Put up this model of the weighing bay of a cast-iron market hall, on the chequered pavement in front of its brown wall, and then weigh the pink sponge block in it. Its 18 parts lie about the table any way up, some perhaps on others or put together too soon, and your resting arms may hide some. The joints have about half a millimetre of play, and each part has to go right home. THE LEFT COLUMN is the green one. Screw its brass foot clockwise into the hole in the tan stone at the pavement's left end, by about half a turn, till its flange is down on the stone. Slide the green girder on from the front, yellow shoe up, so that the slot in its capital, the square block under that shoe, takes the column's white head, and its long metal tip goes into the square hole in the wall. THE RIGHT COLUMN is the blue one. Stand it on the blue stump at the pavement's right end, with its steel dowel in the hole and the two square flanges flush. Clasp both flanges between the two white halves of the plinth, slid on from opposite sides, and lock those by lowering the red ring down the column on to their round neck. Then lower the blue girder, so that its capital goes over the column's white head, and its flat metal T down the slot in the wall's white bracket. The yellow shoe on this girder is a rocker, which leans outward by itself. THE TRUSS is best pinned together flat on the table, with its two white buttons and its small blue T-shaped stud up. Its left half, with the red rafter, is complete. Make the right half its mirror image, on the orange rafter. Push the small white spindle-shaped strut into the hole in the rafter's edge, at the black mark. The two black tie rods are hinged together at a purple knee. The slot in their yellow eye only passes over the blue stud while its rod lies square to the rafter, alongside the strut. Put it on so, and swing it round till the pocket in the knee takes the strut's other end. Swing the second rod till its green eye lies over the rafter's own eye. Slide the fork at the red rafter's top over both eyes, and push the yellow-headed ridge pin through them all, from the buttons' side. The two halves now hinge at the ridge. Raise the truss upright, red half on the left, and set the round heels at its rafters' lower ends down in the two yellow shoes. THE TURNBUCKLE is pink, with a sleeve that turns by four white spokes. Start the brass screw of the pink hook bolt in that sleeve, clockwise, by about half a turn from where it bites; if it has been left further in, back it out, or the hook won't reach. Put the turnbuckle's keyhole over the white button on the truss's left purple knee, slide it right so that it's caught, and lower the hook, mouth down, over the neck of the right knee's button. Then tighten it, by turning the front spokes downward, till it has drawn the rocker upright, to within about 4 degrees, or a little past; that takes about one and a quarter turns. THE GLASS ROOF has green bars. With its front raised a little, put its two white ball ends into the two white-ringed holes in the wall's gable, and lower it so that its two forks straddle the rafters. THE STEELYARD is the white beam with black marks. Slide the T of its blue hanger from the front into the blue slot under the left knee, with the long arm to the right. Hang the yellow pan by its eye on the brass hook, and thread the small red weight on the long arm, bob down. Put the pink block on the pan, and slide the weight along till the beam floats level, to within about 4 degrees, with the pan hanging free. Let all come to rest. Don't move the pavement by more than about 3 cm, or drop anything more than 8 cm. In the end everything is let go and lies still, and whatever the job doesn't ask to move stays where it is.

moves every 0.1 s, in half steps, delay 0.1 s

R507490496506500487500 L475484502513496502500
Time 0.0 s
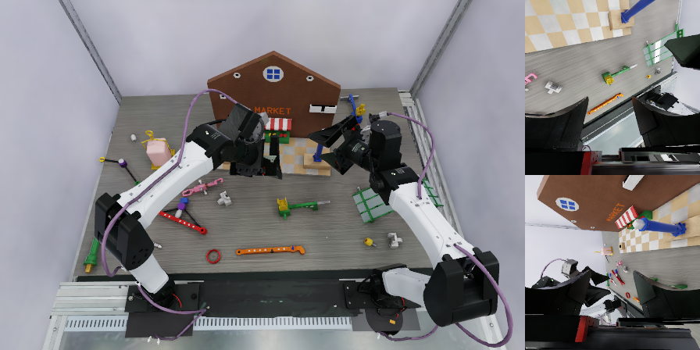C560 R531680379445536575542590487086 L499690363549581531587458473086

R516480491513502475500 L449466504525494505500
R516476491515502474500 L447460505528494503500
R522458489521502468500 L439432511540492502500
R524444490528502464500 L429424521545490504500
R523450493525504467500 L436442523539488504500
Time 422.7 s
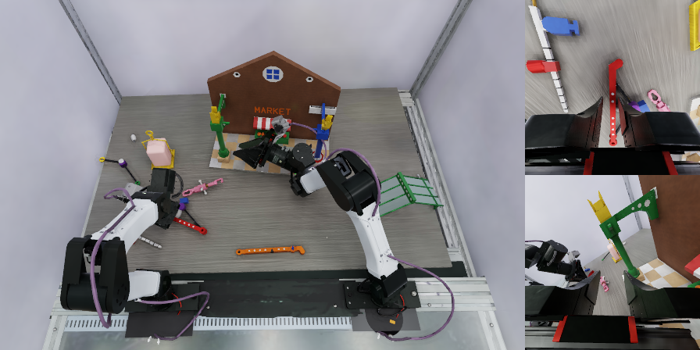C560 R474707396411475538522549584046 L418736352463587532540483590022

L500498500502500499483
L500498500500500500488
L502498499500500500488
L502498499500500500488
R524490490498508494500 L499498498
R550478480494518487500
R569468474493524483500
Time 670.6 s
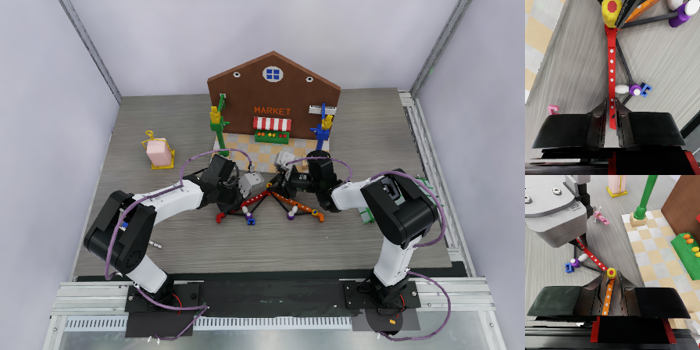C560 R499726373410532529531501595019 L475736360548584525546500411012

R500506500
R500508500
R500506500
R500506500
R499504498
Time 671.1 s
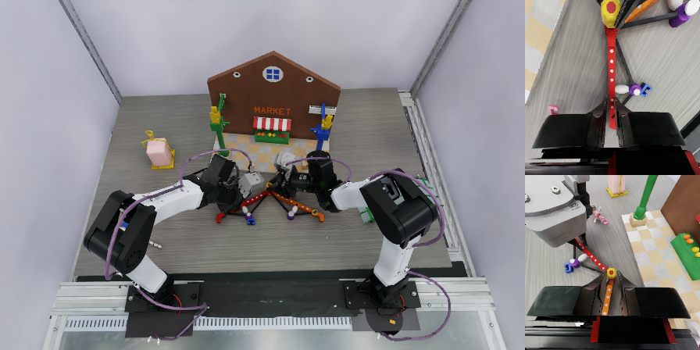C560 R499726373410531529531501595019 L475736360548584525546500411012

R499504498
R500504500
R500504500
R500504500
hold
R499504498
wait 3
R500504500
R500504500
R500506500
R501506497
R501504497
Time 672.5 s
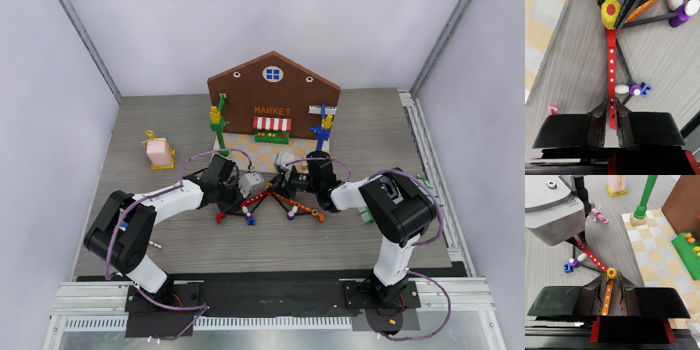C560 R499727373410532529531501595019 L475736360548584525546500411012

R501504497
R499504498
R502504499
hold
R501504497
R501504497
R501504497
R501504497
R501504497
R501504497
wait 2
R499506498
R500506500
R500508500
R500506500
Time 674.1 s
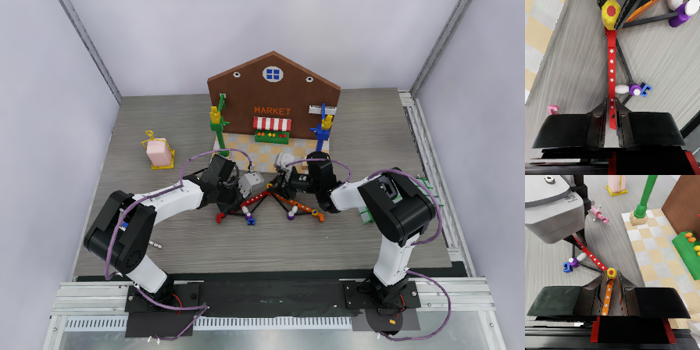C560 R499728373410532529531501595019 L475736360548584525546500411012

hold
hold
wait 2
R499500498
R500502500
R500504500
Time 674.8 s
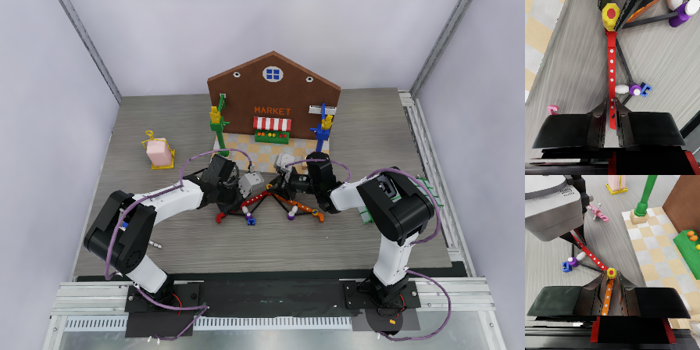C560 R499729373410532529531501595019 L476736360548584525546500411012

R499506498
hold
hold
hold
hold
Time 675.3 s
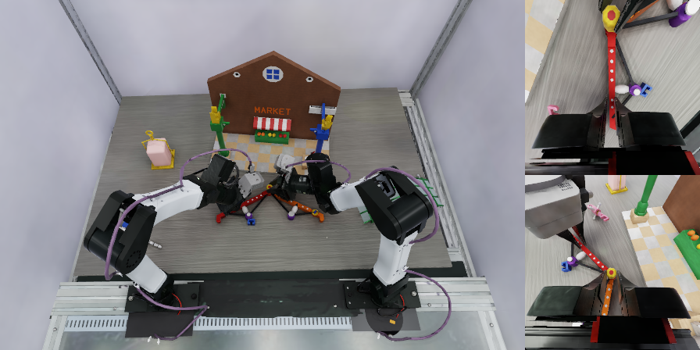C560 R499729373410532529531501595019 L476736360548584525546500411012

R500502500
R500504500
R500506500
R500506500
hold
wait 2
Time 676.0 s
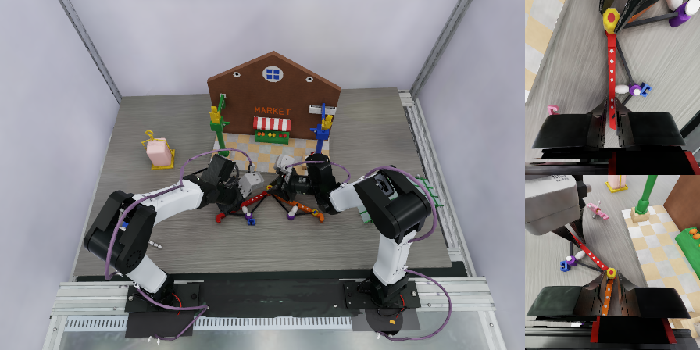C560 R499730373410532529531501595019 L476736360548584525546500411012

hold
hold
R500502500
R500504500
R500506500
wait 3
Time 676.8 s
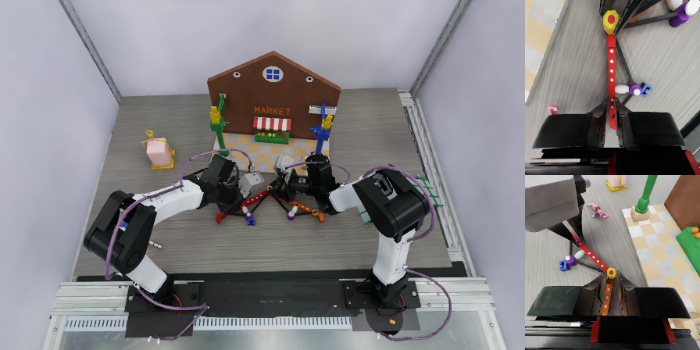C560 R499731373410532529531501595019 L476736360548584525546500411012

hold
hold
R500502500
R500504500
R500504500
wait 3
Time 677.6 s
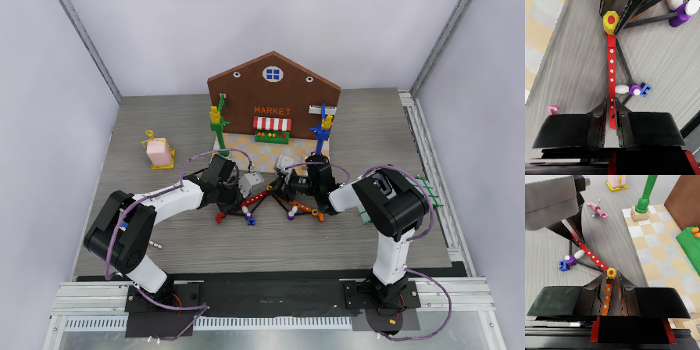C560 R499732373410532529531501595019 L475736360548584525546500411012

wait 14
R499502498
R499502496
hold
hold
hold
hold
R502500499500500500514
R500498500500500500512
R500498500500500500511
R501492504
R499488504
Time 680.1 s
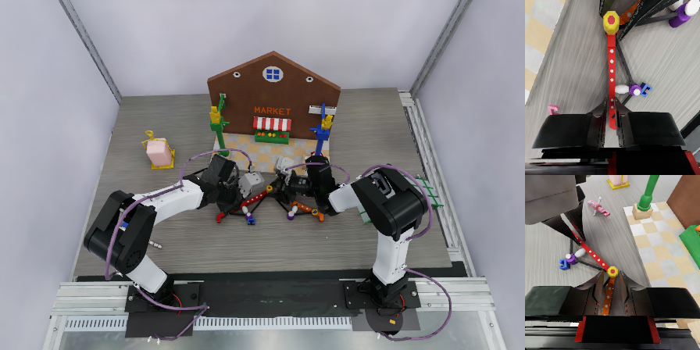C560 R499733373410532528530502595030 L475736360548584525546500411012

R500488506
R500488506
R500488506
R500488506
R500488506
R500488506
R500488506
R500488506
R500488506
R500488506
R500488506
R500488506
R513480502
R527474498
R535472493
R541478489
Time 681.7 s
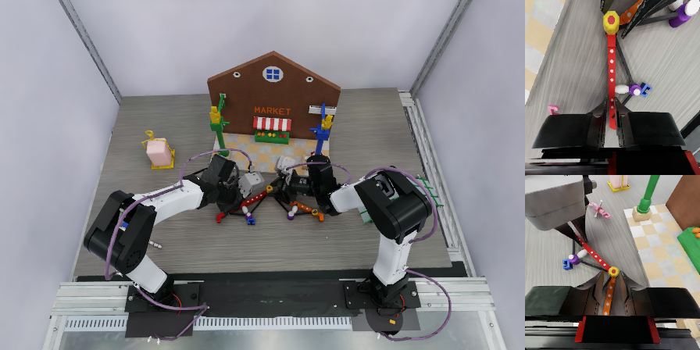C560 R500730372410531529531501595030 L475736360548584525546500411012

R537488490
R526498490
R520502489
R520502489
R522500489
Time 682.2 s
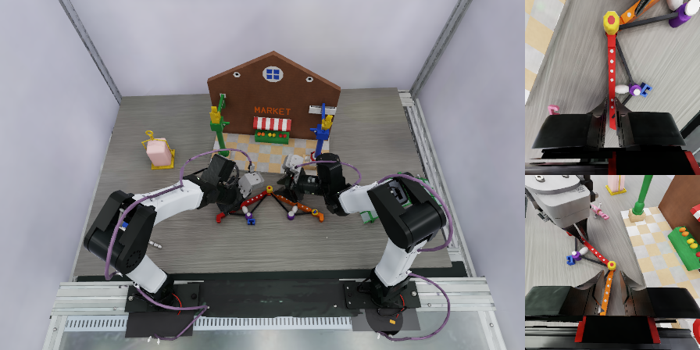C560 R505726371410531530532501595030 L475736360548584525546500411012

R522496491
R522494491
R518498490
R514502491
R510506493
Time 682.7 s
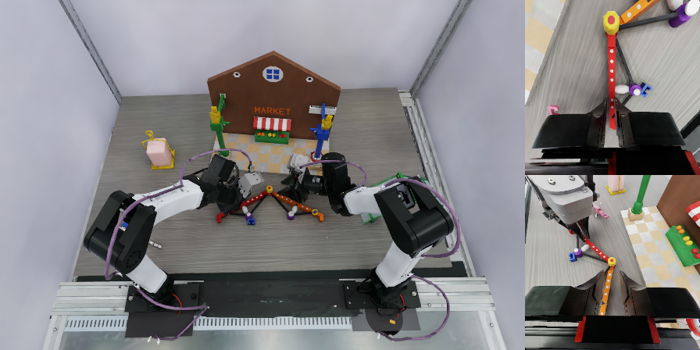C560 R507724370410531530532500595030 L475736360548584525546500411012

R509508495
R507508496
R507506496
R505506496
R507506496
R505506496
R505506496
R505506496
R505506496
R507506496
R505506496
R504504499
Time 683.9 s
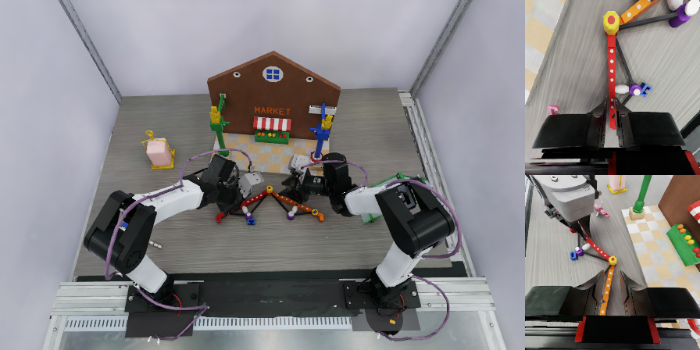C560 R508725370410531529531501595030 L475736360548584525546500411012

hold
hold
R522496489494504487491
R539490477487508473491
R555484470483512461493
R566484470481516454500
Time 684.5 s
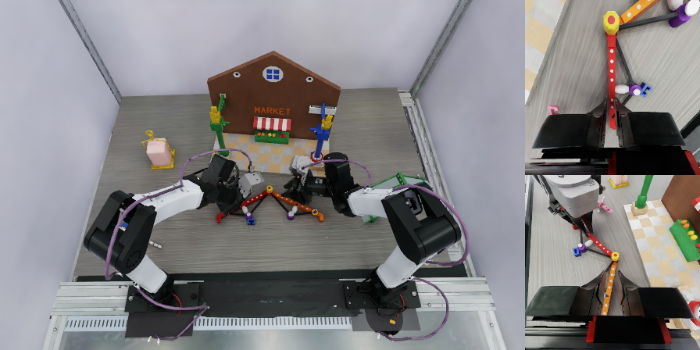C560 R511723367411537528531502595022 L475736360548584525546500411012

R571496471477520447500
R575508465471520442500
R577514458468520441500
R574512457469518443500
R560512464477514455500
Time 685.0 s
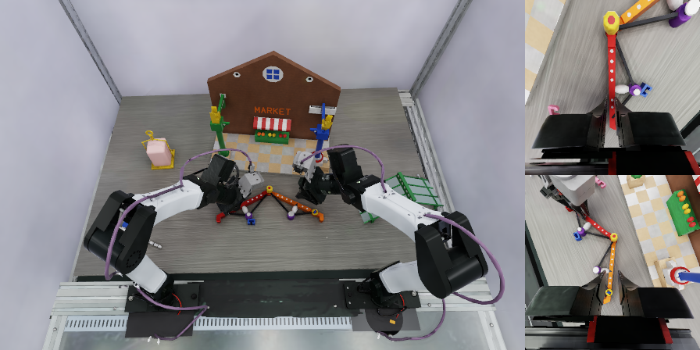C560 R522718362427561531541502591021 L475736360548584525546500411012

R543524471481512462500
R531534479485510467500
R522532489490508474500
R511528501494506481500
R502526508498504486500
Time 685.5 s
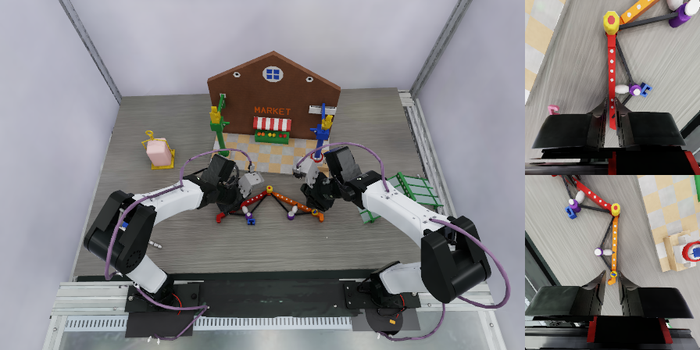C560 R529721356441576527546504589021 L475736360548584525546500411012

R497524509499504490500
R493524511500502494500
R492524513
R490526514
R493524511
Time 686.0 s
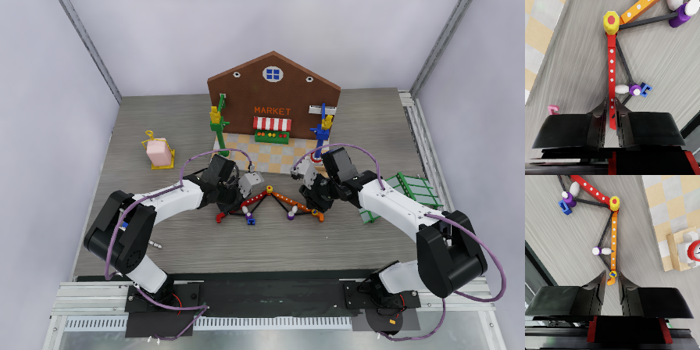C560 R529724356444579527546503589021 L475736360548584525546500411012

R494520508
R496516508
R496514508
R497514505
R497516505
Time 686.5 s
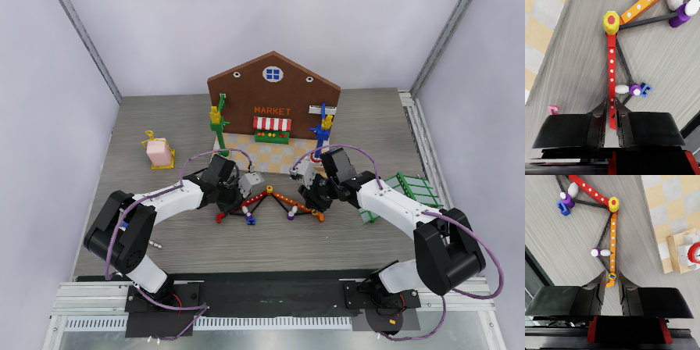C560 R529725357444578527546503589021 L475736360548584525546500411012

R497516505
R497516505
R497516505
R497514503499504496500
R499512503
R499506503
R501504502
hold
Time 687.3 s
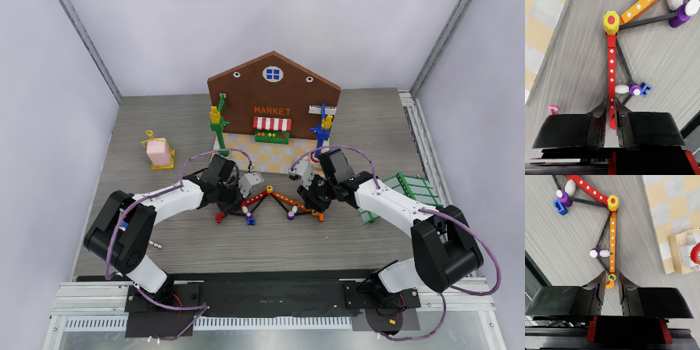C560 R529727357445579527547502588021 L475736360548584525546500411012

hold
hold
hold
hold
R495516504501500497500
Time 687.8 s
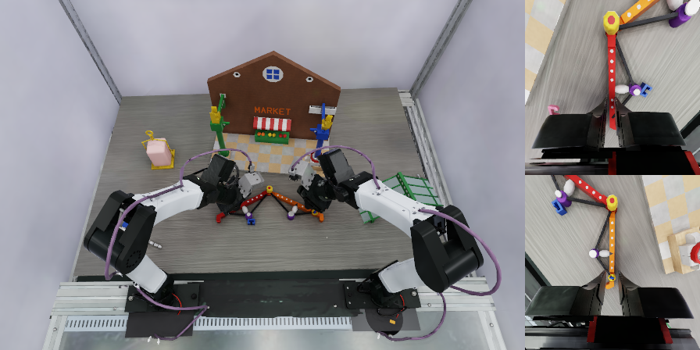C560 R529727358445579528547502588021 L475736360548584525546500411012

R491528505
R490528503
R491526505
R490518509504502501500
R491512511
